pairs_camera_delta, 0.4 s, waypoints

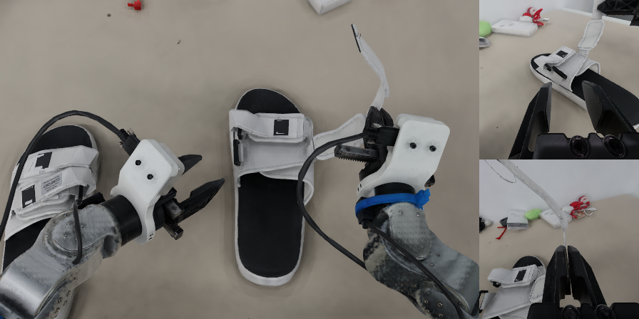R 154 -48 623, 2 -80 59, 98 14 16, 2. L -38 16 629, 72 -39 58, 65 67 -35, 34. Camera 661, 0 -45 -89

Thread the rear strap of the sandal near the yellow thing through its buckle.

R: position x=-14 y=-10 z=-7 rotation rx=+1.8 ry=+15.0 rz=-12.0 grip=-2 | L: position x=+0 y=+0 z=+0 rotation rx=+0.0 ry=+0.0 rz=+0.1 grip=+1
